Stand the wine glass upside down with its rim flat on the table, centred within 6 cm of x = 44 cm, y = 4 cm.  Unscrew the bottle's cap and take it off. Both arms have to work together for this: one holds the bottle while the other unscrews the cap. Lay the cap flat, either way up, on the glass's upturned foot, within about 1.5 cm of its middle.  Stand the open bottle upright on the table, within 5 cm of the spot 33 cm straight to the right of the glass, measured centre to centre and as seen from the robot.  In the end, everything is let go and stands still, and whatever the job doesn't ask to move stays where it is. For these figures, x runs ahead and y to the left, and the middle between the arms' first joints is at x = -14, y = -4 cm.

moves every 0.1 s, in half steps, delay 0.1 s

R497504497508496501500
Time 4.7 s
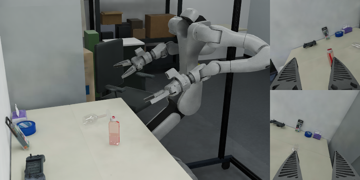C520 R472653755414538467455472585119e632620789 L517658633413539470482531593118e665594632

R496506492515492501500
R492510482529484502495
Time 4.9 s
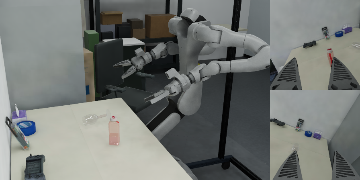C520 R471654755414539467453467582119e630622792 L517658633413539470482531593118e665594632

R487514476544476503495
R482518466554468503492
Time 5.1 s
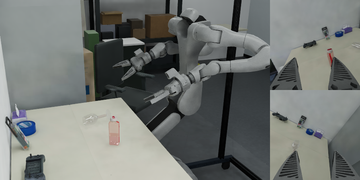C520 R471657753417545467447455572114e625627799 L517658633413539470482531593118e665594632

R478518460562462505495
R474514459563456508492
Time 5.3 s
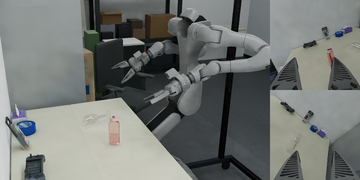C520 R470660749421552467439441553109e612633811 L517658633413539470482531593118e665594632

R474516459563454508494e325544603
R471518462562452510492e327522578
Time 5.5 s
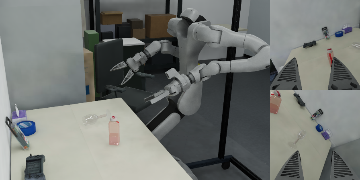C520 R468664745426559467433431527103e596638822 L517658633413539470482531593118e665594632

R469516463561450509495
R470518464561446509492
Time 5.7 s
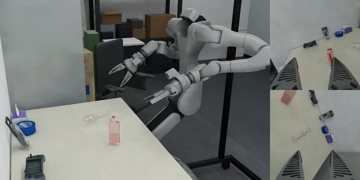C520 R467667742432565467431427499098e579639829 L517658633413539470482531593118e665594632

R470516466558446510494
R472524466556444510492
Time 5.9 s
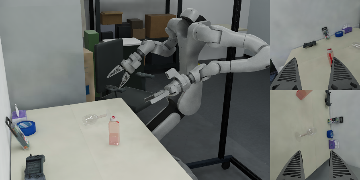C520 R465670738436570468436429471092e564636834 L517658633413539470482531593118e665594632

R472530466554442509495e356436527
R471538468552440508494e367434516
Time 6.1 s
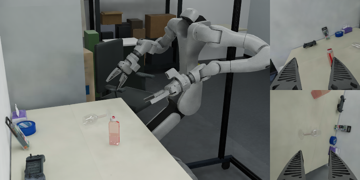C520 R464675734442575469446436445087e550631836 L517658633413539470482531593118e665594632

R465536473552440510500
R463536472548438509493
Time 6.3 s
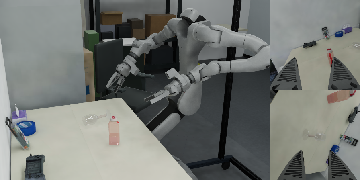C520 R463681732448580471462448424084e539626836 L517658633413539470482531593118e665594632

R458528468546438508495
R459530466542436507494
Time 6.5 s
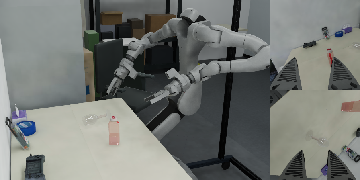C520 R461687730454585475481463409079e530626832 L517658633413539470482531593118e665594632

R456524457538434507500e410502436
R461530461536432507493e412496430
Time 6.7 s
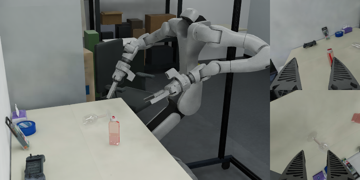C520 R459693727460588477505477403075e522627826 L517658633413539470482531593118e665594632

R455522458534432506495
R465524462528440504495
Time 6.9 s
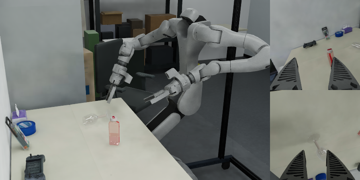C520 R457698725465591479529489405070e514627818 L517658633413539470482531593118e665594632

R467518463522446504500
R478514473516462502500e447474451
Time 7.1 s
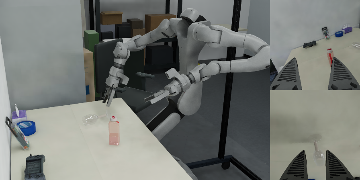C520 R454701722468593480547498412067e508627812 L517658633413539470482531593118e665594632

R483506481510476501500e460470471
R476488489503490503500
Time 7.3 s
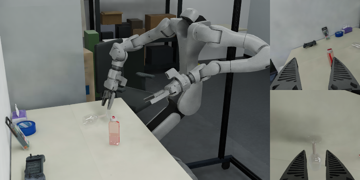C520 R453702720470594481555501417067e504625808 L517658633413539470482531593118e665594632

R489492496
hold
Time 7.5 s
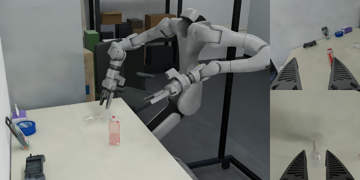C520 R451701720470593481556501417067e503623807 L517658633413539470482531593118e665594632

hold
hold
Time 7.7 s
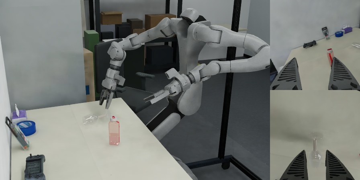C520 R451701720470593481556501417067e503623807 L517658633413539470482531593118e665594632

R499512497500498500495
R495520496500498500495
R489540494502500501490
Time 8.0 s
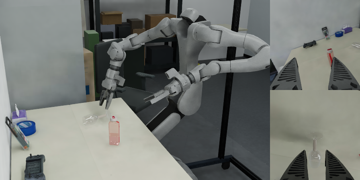C520 R451702719470593481557501418063e503624806 L517658633413539470482531593118e665594632

R488556492502500501492
R491560490501500498489e501510485
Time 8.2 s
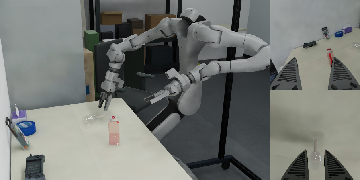C520 R449708718469593481557502418054e503626805 L517658633413539470482531593118e665594632

R491556490501500498492e501508485
R478536490499500502491
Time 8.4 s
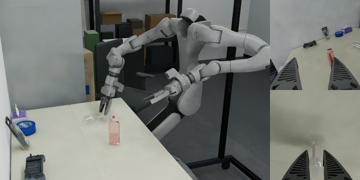C520 R448714718470594482557502418046e503627803 L517658633413539470482531593118e665594632

R484532490497500501494
R493524495500500500495
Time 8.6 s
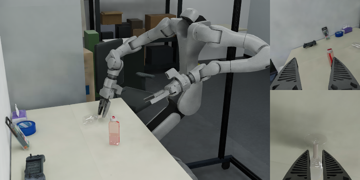C520 R446717716470593481557502418041e503627802 L517658633413539470482531593118e665594632

R499518497
R499510497500500500460
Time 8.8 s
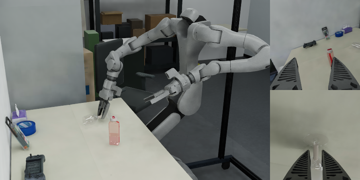C520 R446719716470594481557502418039e503628801 L517658633413539470482531593118e665594632

R498504499500500500461
R499502502500502500483
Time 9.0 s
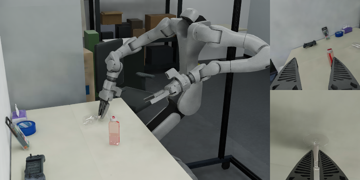C520 R446719716470593481557502418015e503628801 L517658633413539470482531593118e665594632

R499502502500502500485
R499502502500500500485
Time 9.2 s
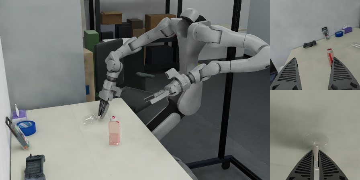C520 R446719716470593481557502418015e503628801 L517658633413539470482531593118e665594632

R500502500500500500485
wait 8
R499490502500502500490
R499476502497504501490
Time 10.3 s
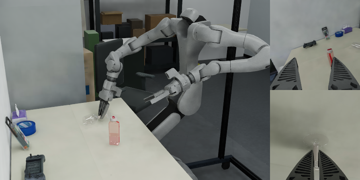C520 R446719716470594481557502418015e503628801 L517658633413539470482531593118e665594632

R499444497493508502490
R498422499491512501490 Le512512519
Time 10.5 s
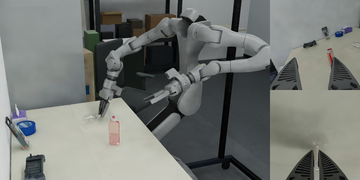C520 R447714716469593480555500416015e503627803 L517658633413539470482531593118e666594633

R496424492485520501490 Le515516524
R493430483478528503490 L501500496
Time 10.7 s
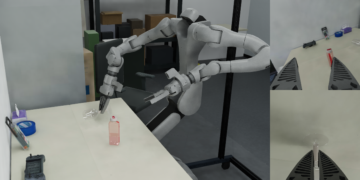C520 R446705715468592477549496413015e504626806 L517658633413539470482531593118e667595634

R501452473467538499490
R507468464457548495490
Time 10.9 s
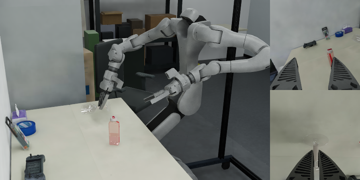C520 R446699711464589471538486409015e507626810 L517658633413539469481531593118e667595634

R512480462453550489490 Le512514521
R515484459450548486490 Le513514524
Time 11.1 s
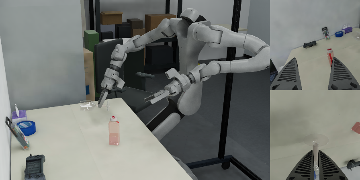C520 R446696706460584463520469407015e512629814 L517659633413540470482532593118e668596636

R512484460447546481490 L499498496
R515484459447544477490
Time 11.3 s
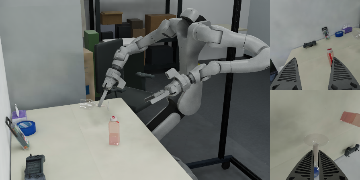C520 R447693701458578453503450414015e518631818 L517658633413539469481532593118e668597637

R512484462446540472490 L495502502
R513482458444538467490 L492506504502502501500
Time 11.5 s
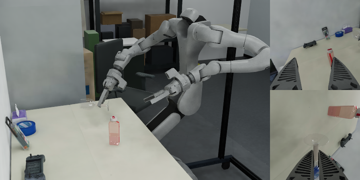C520 R447691696457571445486434426015e523634819 L517659633413539469482531593118e668597637

R510484459443536463490 L485510505504504501500e503522514
R512482455445532459490 L478514507508504503500e500530513
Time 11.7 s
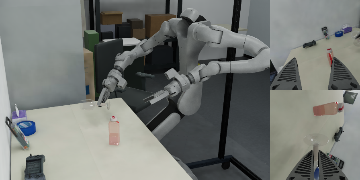C520 R448687690459564435468423444015e528637820 L515660634413540472483530594118e668599637

R507492458449532454490 L471518503508504503492
R506496453450530450490 L466524507509508503492
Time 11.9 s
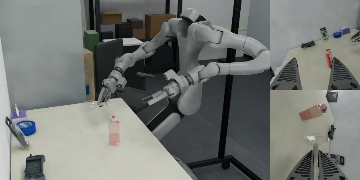C520 R449685686461558428450421464015e532641818 L513662634412540474484527595114e667602637

R507504451453532447490 L455528512511510504490
R505508451456532444490 L448528513513510505494
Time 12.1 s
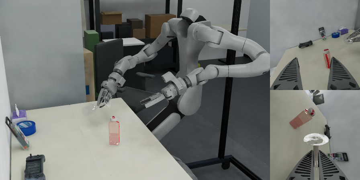C520 R449685681463552423433428484015e536646813 L509666636411541479487523596107e664605636

R506510447457530442490 L440528514515512505489
R504508446457530442490 L435530515517514506492
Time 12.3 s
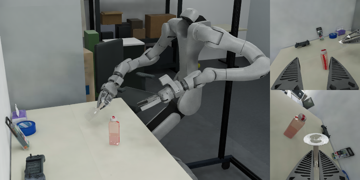C520 R450686675465547419418443502015e540650807 L504670637410541485491517598099e661610634

R504508446458528438490 L438528514515512505490
R506508449459524436490 L443524511513510505494
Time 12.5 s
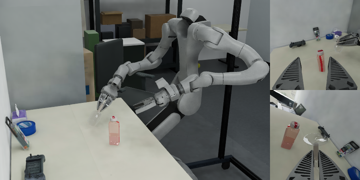C520 R450686670467542416409463518015e543654799 L498674639409541491495511599092e656614631

R504510455465520445490 L447518511511510504492
R506516460470516453490 L454516509511510504495
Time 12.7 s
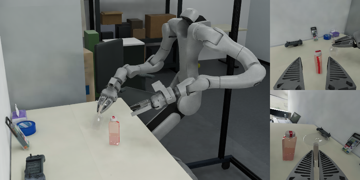C520 R450687665468538413405486528015e546656792 L493677640409541496499507600087e653617629

R503522474481510470490 L463512508509508503495
R500528487490506486490 L470508506508504503500
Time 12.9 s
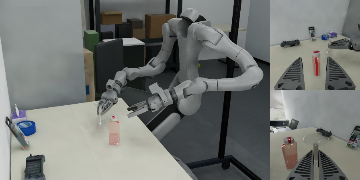C520 R451690662470535412405499532015e548657788 L490679641408540500502504600084e650619628

R497518497496502494490 L476504506505504504500
R498510499 L483502505
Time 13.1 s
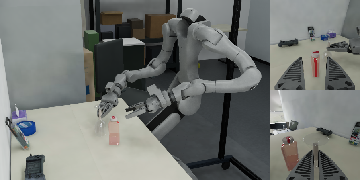C520 R451693662469535411406502533015e548658786 L488680642408540502503502600083e648621628

Re505502491 L490498505
R497494497 L494496504
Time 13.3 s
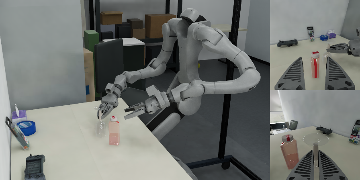C520 R451693662470535411406503533015e549658785 L487680642408539502503501600083e647621627

R496496501 L497496503
R497498503 L499496504
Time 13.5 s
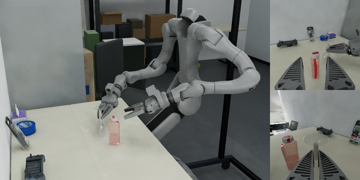C520 R451693662470535411406503533015e549658785 L487680642408539502503501600083e647622627

R497498503 L499496504
R497496503 L499496504
R497496501 L497496503
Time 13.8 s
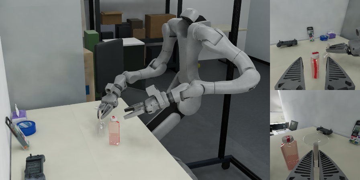C520 R450693662470535411406503533015e549658785 L487680642408539502503502600083e647622627

L499498502
hold
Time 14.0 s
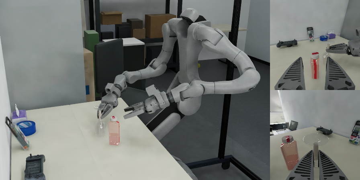C520 R450692662470534411406502533015e549658785 L486680642408539502503501600083e647622628

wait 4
R500506500
R500510500
R500510500
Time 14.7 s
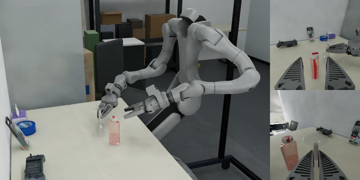C520 R450693662469534411406502533015e549658785 L486680642408539503503501600083e647622628

R502510501
R503512499
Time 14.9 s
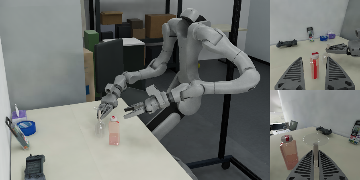C520 R450694662469534411406502533015e549658785 L486680642408539503503501600083e647622628

R503512499
R503512497
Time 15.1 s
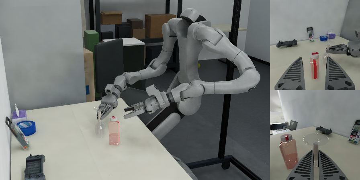C520 R450695663469534411406502534015e549658784 L486680642408539503503501600083e647622628

R505514498
R506512496
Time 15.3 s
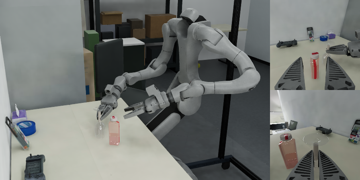C520 R449695663469534411406502534015e549658784 L486680642408539503503501600083e647622628

R500500500
R500500500500500500490
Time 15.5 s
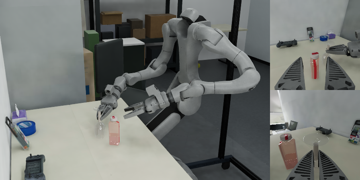C520 R450695662469534411406502533015e549658784 L486680642408539503503501600083e647622628

hold
hold
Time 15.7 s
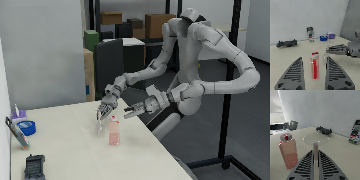C520 R449695662469533411406502533015e549658784 L486680642408539503503501600083e647622628

R500504500
R500504500
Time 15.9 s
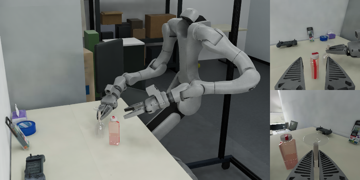C520 R449695662469533411406502533015e549658784 L486680642408539503503501600083e647622628

hold
hold
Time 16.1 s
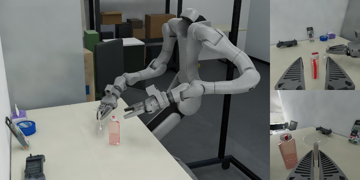C520 R449695663469534411406502534015e549658784 L486680642408539503503501600083e647622628

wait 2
R503500499500500500505
hold
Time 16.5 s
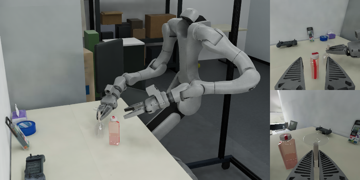C520 R449695663469533411406502534015e549658784 L486680642408539503503501600083e647622628

hold
hold
